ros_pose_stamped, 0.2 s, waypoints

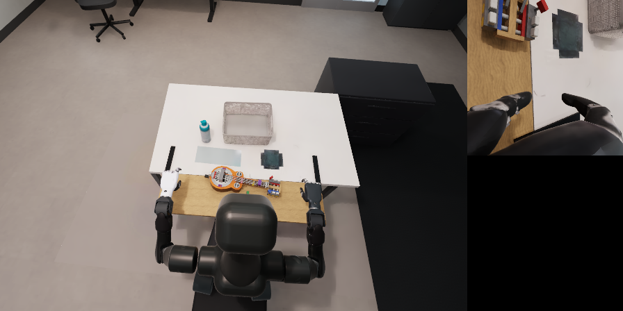R 427 -313 180, 61 29 -74, 77 -2 63, 31, tips -16 93 168, -16 147 178, -33 104 137, -39 104 115, -53 104 115. L 419 341 179, 51 -42 -75, 82 -2 57, 56, tips 41 99 150, 42 175 146, 50 116 106, 63 116 91, 86 113 82. Camera -88 29 1286, 52 3 -86, 8 -100 2
right_pose: {position: {x: 0.4273, y: -0.3127, z: 0.1797}, orientation: {x: 0.630, y: 0.687, z: 0.337, w: 0.136}}
right_gripper: {position: 0.0308}
right_thumb: {thumb_x: -0.0159, thumb_y: 0.0929, thumb_z: 0.1677}
right_index: {index_x: -0.0159, index_y: 0.1472, index_z: 0.1778}
right_middle: {middle_x: -0.0334, middle_y: 0.1044, middle_z: 0.1367}
right_ring: {ring_x: -0.0389, ring_y: 0.1042, ring_z: 0.1153}
right_little: {little_x: -0.0535, little_y: 0.1039, little_z: 0.1147}
left_pose: {position: {x: 0.4185, y: 0.3408, z: 0.1791}, orientation: {x: 0.713, y: 0.607, z: 0.062, w: 0.345}}
left_gripper: {position: 0.0555}
left_thumb: {thumb_x: 0.0414, thumb_y: 0.0987, thumb_z: 0.1502}
left_index: {index_x: 0.0423, index_y: 0.1751, index_z: 0.1456}
left_middle: {middle_x: 0.0499, middle_y: 0.1163, middle_z: 0.1063}
left_ring: {ring_x: 0.0626, ring_y: 0.1157, ring_z: 0.0911}
left_little: {little_x: 0.0856, little_y: 0.1133, little_z: 0.0820}

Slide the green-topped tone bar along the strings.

right_pose: {position: {x: 0.4290, y: -0.3239, z: 0.1781}, orientation: {x: 0.635, y: 0.676, z: 0.352, w: 0.124}}
right_gripper: {position: 0.0371}
right_thumb: {thumb_x: -0.0158, thumb_y: 0.0934, thumb_z: 0.1675}
right_index: {index_x: -0.0158, index_y: 0.1464, index_z: 0.1777}
left_pose: {position: {x: 0.4190, y: 0.3411, z: 0.1791}, orientation: {x: 0.712, y: 0.607, z: 0.061, w: 0.347}}
left_gripper: {position: 0.0597}
left_thumb: {thumb_x: 0.0414, thumb_y: 0.0997, thumb_z: 0.1500}
left_index: {index_x: 0.0422, index_y: 0.1737, index_z: 0.1457}
